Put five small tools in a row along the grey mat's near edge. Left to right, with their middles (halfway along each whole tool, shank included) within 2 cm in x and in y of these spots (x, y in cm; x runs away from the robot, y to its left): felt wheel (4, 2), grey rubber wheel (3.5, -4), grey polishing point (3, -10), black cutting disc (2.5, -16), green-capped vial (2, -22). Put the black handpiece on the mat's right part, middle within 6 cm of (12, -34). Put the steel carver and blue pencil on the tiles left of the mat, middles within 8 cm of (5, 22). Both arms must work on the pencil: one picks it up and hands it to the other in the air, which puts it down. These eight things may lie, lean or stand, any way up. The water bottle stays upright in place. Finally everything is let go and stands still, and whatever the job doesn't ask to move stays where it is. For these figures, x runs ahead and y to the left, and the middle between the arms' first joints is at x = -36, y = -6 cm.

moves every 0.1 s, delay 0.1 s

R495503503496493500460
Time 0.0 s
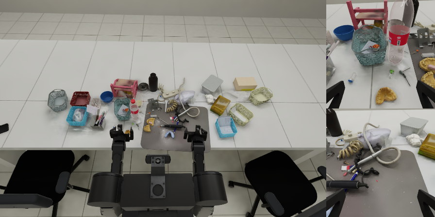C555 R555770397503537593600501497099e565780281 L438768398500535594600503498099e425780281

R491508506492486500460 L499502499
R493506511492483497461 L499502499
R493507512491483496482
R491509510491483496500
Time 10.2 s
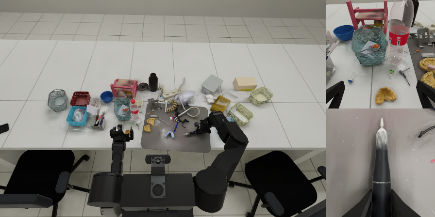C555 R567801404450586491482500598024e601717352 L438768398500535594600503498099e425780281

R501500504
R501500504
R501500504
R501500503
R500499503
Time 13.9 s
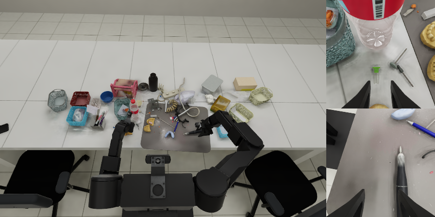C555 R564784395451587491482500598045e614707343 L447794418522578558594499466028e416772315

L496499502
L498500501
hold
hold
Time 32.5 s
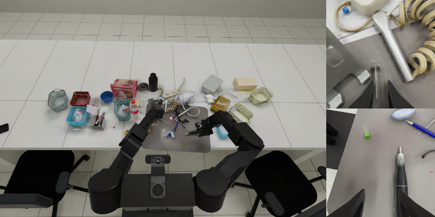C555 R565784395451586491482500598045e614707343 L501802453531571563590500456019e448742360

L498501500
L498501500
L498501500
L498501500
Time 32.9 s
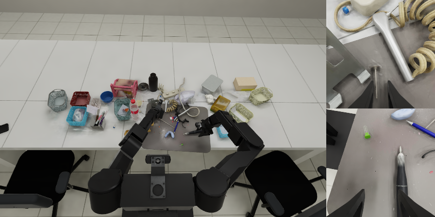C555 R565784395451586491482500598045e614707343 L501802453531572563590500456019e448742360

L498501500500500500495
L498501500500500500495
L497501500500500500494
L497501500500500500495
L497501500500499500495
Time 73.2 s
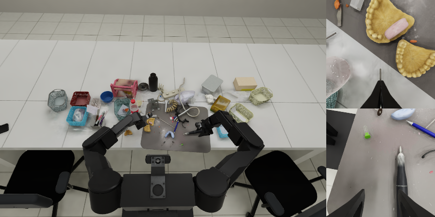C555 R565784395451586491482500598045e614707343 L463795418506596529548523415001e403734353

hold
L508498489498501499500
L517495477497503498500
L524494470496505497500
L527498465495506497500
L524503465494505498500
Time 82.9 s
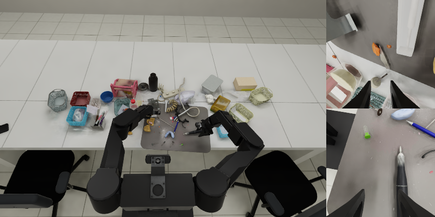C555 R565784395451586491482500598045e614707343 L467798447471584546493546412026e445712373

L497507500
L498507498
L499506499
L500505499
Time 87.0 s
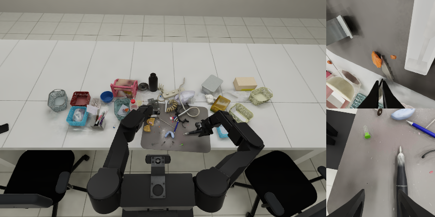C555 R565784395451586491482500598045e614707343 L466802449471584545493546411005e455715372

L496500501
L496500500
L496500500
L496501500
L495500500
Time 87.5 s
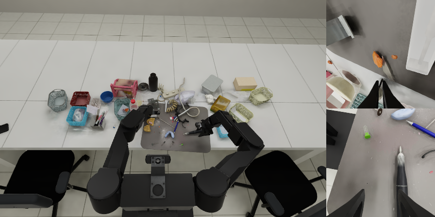C555 R565784395451586491482500598045e614707343 L466802449471584546493546411005e455715372

L496500500
L498500500
L498500500
L498500500
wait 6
L498500500
L498500501
L498500501
L498500501
hold
L500501500500500500495
L500501500500500500495
hold
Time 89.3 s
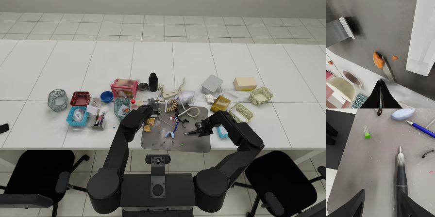C555 R565784395451586491482500598045e614707343 L466802450471584546493546412001e455715372

hold
hold
L505493498500500500507
L509485497
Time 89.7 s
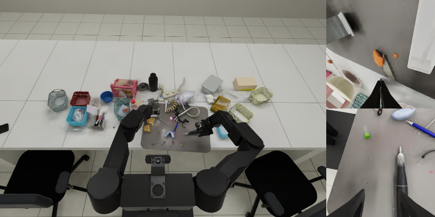C555 R565784395451586491482500598045e614707343 L465802449469584546493546411001e455715372

L516476497500502497500
L519467499501502497500
L515470504502502497500
L511479507502502496500
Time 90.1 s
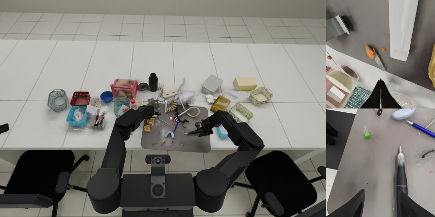C555 R565784395451586491482500598045e614707343 L467798446468584544493544411001e449713373

L505489505
L502490505
L502490505
L502490505
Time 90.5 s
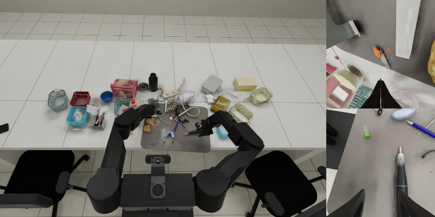C555 R565784395451586491482500598045e614707343 L469797446469584544492544411001e448711373

L502490505
L501492505
L500496502
hold
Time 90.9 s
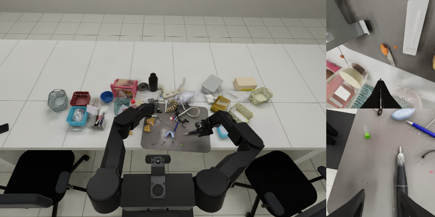C555 R565784395451586491482500598045e614707343 L469794447471584545493545411001e447710373

hold
hold
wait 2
L508493491
L515486482
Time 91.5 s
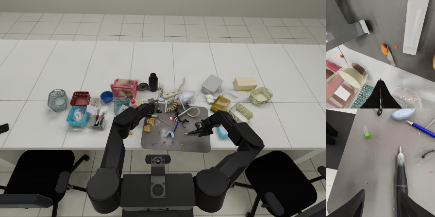C555 R565784395451586491482500598045e614707343 L469794447470584545494546411001e446710373

L520487471495506499500
L520491465492508498500
L516494468493507499500
L509497467492506501500
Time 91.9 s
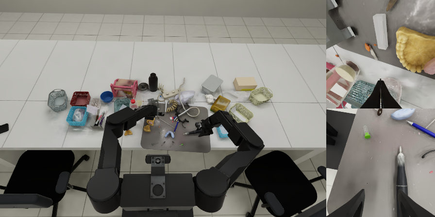C555 R565784395451586491482500598045e614707343 L474790436472587541491540409001e438708373

L504498464491505503500
L502498463491505503500
L502499463491506502500
L504500462492506501500
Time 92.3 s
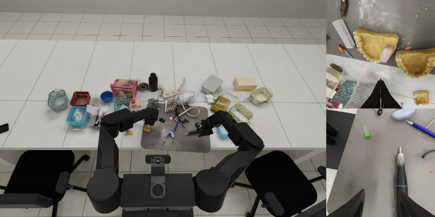C555 R565784395451586491482500598045e614707343 L475789422470590531484527405001e431707373

L504501461492505501500
L505504459492505501500
L505507459492505500500
L506509456491505500500
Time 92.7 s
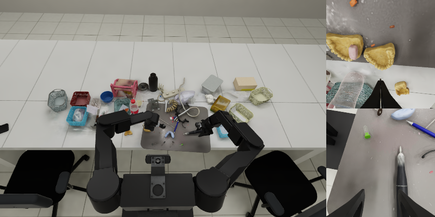C555 R565784395451586491482500598045e614707343 L476787408470593523478517404001e426707372

L503511469494503500500e501494501
L503514469494503500500e505492503
L497512469494505505500
L504508469494505502500
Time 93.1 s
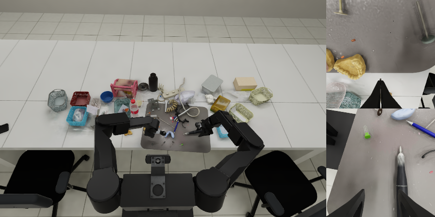C555 R565784395451586491482500598045e614707343 L477791396471595515477509403001e425706372

L502508478496504501500
L500514481497503501500e511492504
L497518482496502502500e513492504
L495515485498504505500
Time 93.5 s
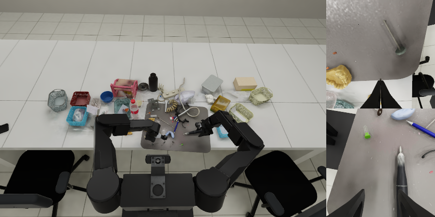C555 R565784395451586491482500598045e614707343 L476795388471595510474502403001e426706372

L506509489498503501500
L507510487498504501500
L507509489498503501500
L507511489498503501500e514501502
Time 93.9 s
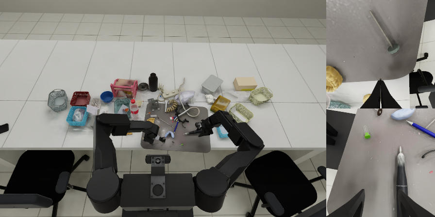C555 R565784395451586491482500598045e614707343 L475795387470595510475502403001e426705372

L507514490498503501500e514503502
L507513491499504502500
L511512494500504500500
L511512494500504500500
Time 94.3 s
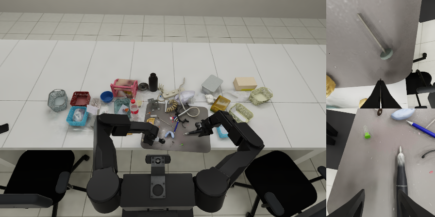C555 R565784395451586491482500598045e614707343 L475798386471595509474501403001e427705372

L509511492499503501500
L509510492498503502500
L508509493499503502500
L509509494
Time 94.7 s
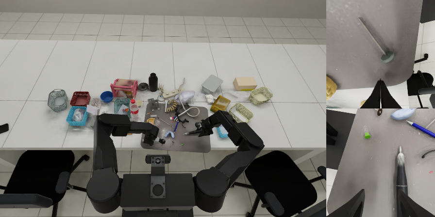C555 R565784395451586491482500598045e614707343 L476799386471595509473501404001e428706373

L508509493
L506507494
L502504498
L499502501
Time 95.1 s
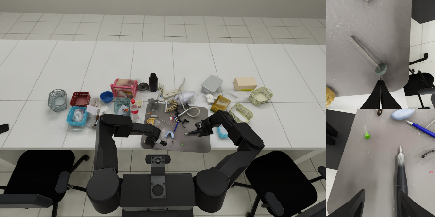C555 R565784395451586491482500598045e614707343 L478801384471595509471500404001e430707373

hold
hold
hold
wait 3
R495501504500509500482 L501500500500500500522
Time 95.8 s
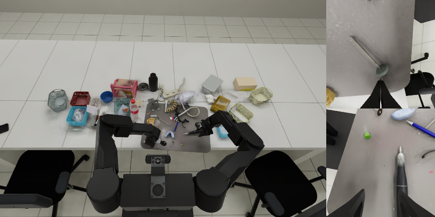C555 R565784395451586491482500598045e614707342 L477801384470595509471500404001e430707373

R490501507500517499482 L500500500500500500522
R491504505499519499490 L500500500500500500514
R492507499498518499500
R490507498499517498500 L499486501499500499500
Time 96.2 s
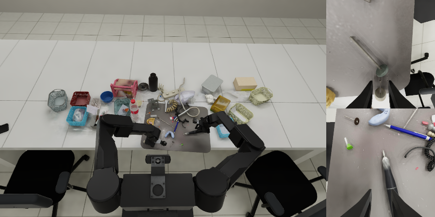C555 R561783401451587507511498599026e615708340 L478801384470595509471500404021e430706373

R486505496498516499500 L499473501499499498500
R485506495498516499500 L495464505498498490509
R484506496498517499500 L490457511498498482509
R483505495498516500500 L475463515497494480510
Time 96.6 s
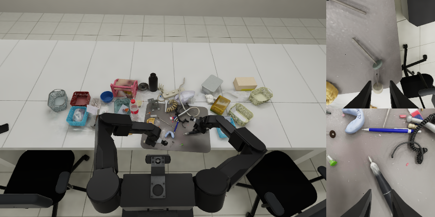C555 R557784403456588518535498593026e617710338 L480795382478597506470498405027e427704372

R483503496499516500500 L473472513496493480506
R482501499499517501500 L478475510496494480500
R479500499499516501500 L480474511497495480500
R477502499498516501500 L477473515499494480500
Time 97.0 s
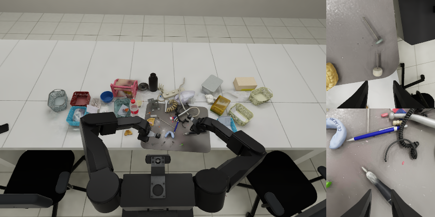C555 R554785405465589529561498579026e617713336 L473788384505600496474497403034e409699367

R471502499498516502500e489523503 L476473517499493480500
R471502499499516502500e487525504 L475475516498493480500
R473502499499516502500 L473477516498493481500
R476501500499515501500 L477485515500493490500
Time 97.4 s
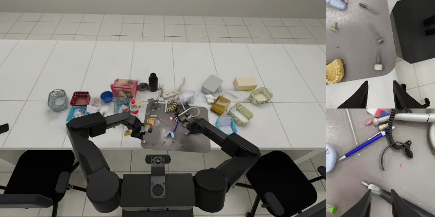C555 R549786407475590536581499559026e613720338 L470780386534593490476498403034e396697361

R476500503500516501500 L482494511501494498500
R477501502499516501500 L492497504501497499500
R476502501498516502500 L493496503e492503494
R477501503499517502500 L493496503
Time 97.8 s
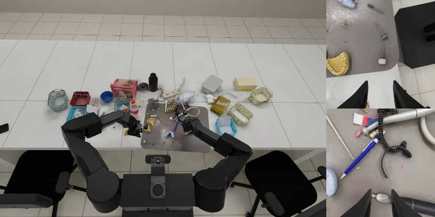C555 R544786410487591540594498534026e607726342 L466778388539592491479499402034e392697358

R478502503499517501500 L493496503
R478504502498516501500 L492497502
R481505504498517501500e470520511 L495497502
R484506506498518501500e469519512 L498497501
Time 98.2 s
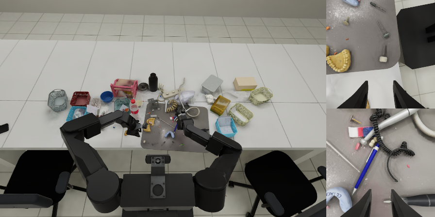C555 R537785412499591542600498506026e595733348 L465777389540591493482500402034e391697357

R485509505498520502500
R486511506498519500500
R486511507497518500500
R490507506498511500500
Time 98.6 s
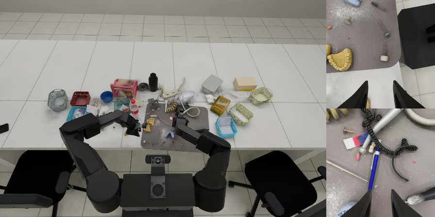C555 R533788414507592539598500481026e585737352 L464777389540591493482500402034e390697357

R495507505499506500500
R500506506500505499500
R500508506500506500500
R496508505500505500500
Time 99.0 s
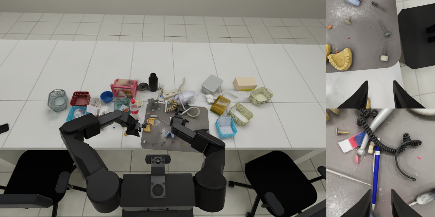C555 R531791415511592536596500472026e579739354 L464777390540591493482500402034e390697356

R497507505500505500500
R498510503499505500500e488511497
R498509502499504500500e489512496
R497511497498502501500
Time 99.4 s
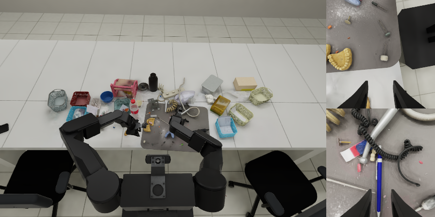C555 R530791418514592538594500466026e576741355 L464777390540591493482500402034e390697356

R498508497
R499504498
R499504498
R499504499
R499504499
R499504498
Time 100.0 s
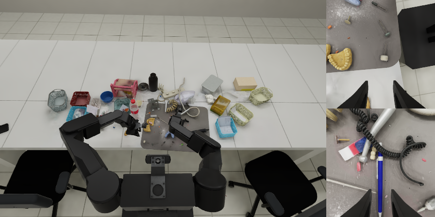C555 R530793418514592536594500465026e574742354 L464777390540591493482500402034e390697356

R499502498
hold
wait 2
R500506502
R500511503
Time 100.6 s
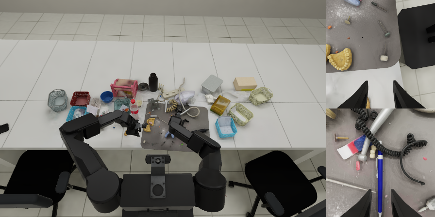C555 R530794418514592536594500465026e574743353 L464777389540591493482500402034e390697356

R500515501
R501514500
R501508500
R502506501
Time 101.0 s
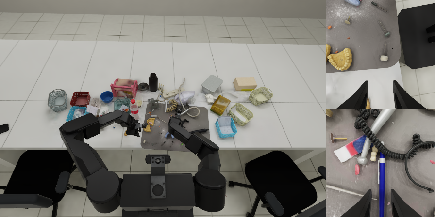C555 R529798419514592537594500465026e572745352 L464777389540591493482500402034e390697356

R501507501
R501510500
R500511499
R500508499
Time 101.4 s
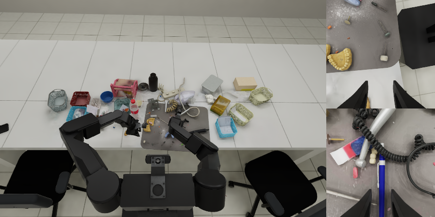C555 R530800420514592537594500465026e572746352 L464777389540591493482500402034e390697356

R500504500
hold
hold
hold
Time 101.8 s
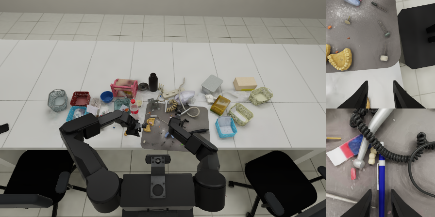C555 R530801420514592537594500465026e571747351 L464777389540591493482500402034e390697356

hold
hold
hold
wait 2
R500500500500500500473
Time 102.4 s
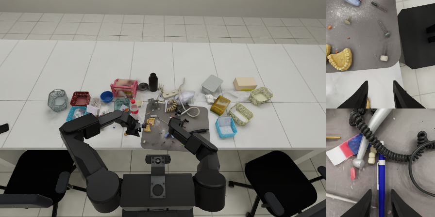C555 R530801419514592536594500465026e571747351 L464777389540591493482500402034e390697356

R500500500500500500473
R500500500500500500486
R500500500500500500494
R500500500500500500494
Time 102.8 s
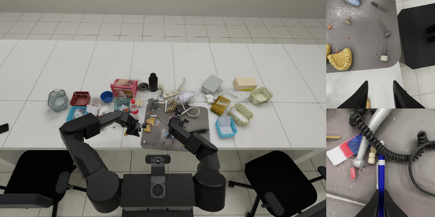C555 R530801419514592536594500465007e571747351 L464777389540591493482500402034e390697356

R500500500500500500494
R502499499
R505497498500498500494
R506497496500495500494
R507498494500494500494
R506499492500493500494
R503501488500492500494
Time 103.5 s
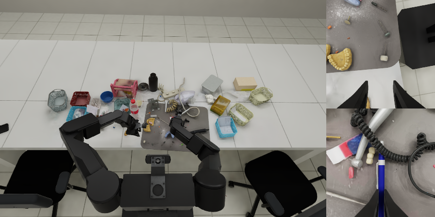C555 R531801419511592537595500470007e574747351 L464777389540591493482500402034e390697356

R500500486500494499494
R500500486500495499494
R498499489501496500494
R500499490
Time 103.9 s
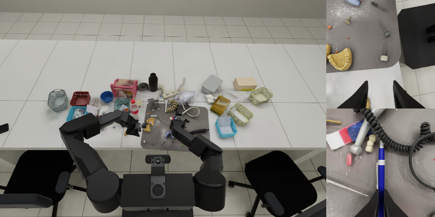C555 R531801415508593536597501476007e577747349 L464777389540591493482500402034e390697356

R501499490
R501498490
R500498490
R501499491
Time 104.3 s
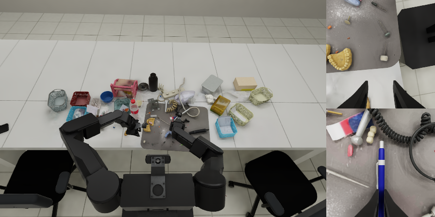C555 R530801412508593537597501476007e578748347 L464777389540591493482500402034e390697356

R501499494
R502499496
R503499497
R503499497
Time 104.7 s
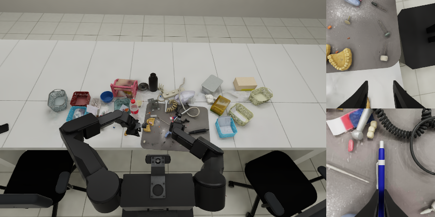C555 R530801411508592537597501477007e579748347 L464777389540591493482500402034e390697356

R502500498
hold
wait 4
R499486498500498501494 L498498504504506499500
R497471497500497502493 L496495507509513498500
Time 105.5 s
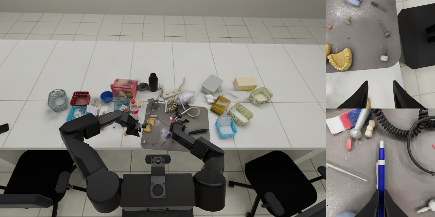C555 R530801409507593535598501478007e581747347 L463777390539592494477503403034e390697356

R486464497503491505494 L496491510510513496500
R474461501506486509494 L495491510510512495500
R478473500504491508494 L497494506506507497500
R479483497502491508494 L499494503505508496500
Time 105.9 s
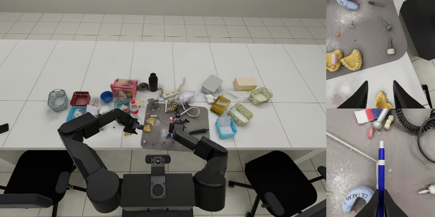C555 R525792405497593537599507490007e584745346 L461775393542591499462516409034e388697355

R475489495501488510494 L500495503508513495500
R470488494501486512493 L498492505509513494500
R470491491499486512493 L496494503508514494500
R470491491499486512493 L497495503507514492500
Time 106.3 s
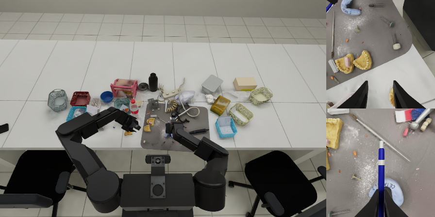C555 R512788402475591534597522512007e585747345 L460772396549587501446531422034e386696353

R469489493499487512493 L497494505508514492500
R467489492497487512494 L502504504506512494500
R464489492497486512494 L508515501504510495500
R464490493497486511493e485509501 L507515499501505498500e506511504
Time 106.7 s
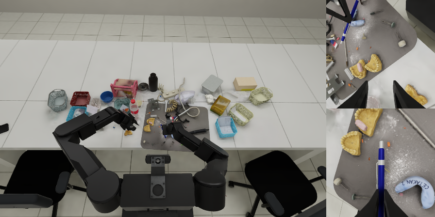C555 R502785398458587526589535529007e585748344 L460770399558582502438545436034e384696352

R468494495495487510493e484508502 L505513496
R470496495493488511494 L505508499
R471496495494488510494 L505503503
R482496501496494505493 L505503503
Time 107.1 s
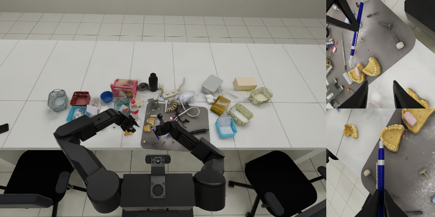C555 R489782393441580509574549545007e580750344 L460773397558581500437545437034e384698352

R483494504496495504494 L504503503
R481493502496492506494 L505503501
R479490505497493506494 L507503500
R487490509498497504494 L506502499
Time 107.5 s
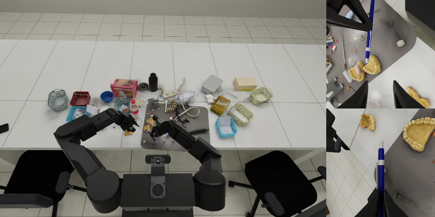C555 R482782389435576496565557550007e576751345 L460773398558581500437545437034e385698352

R489491508498498503494 L503500500
R490492507498497503494
R488491506499497503494
R489491507499497503494
